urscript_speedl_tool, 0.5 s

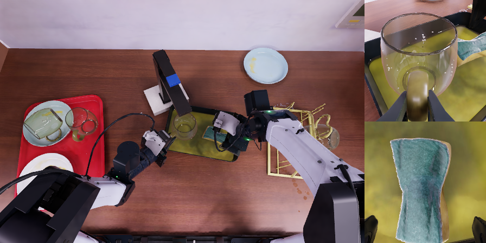R 157 660 197, -33 94 13, 41 2 91, 81. L -40 641 187, 67 35 65, 70 -1 -72, 17. Camera 707, 0 93 36, 100 0 0

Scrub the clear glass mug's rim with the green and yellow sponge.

speedl(in_tool([-0.001, 0.000, 0.027, 0.00, 0.00, 0.00]), a=5) # right
rq_move(39) # right
speedl(in_tool([0.000, 0.000, 0.000, 0.00, 0.00, 0.00]), a=5) # left
rq_move(255) # left
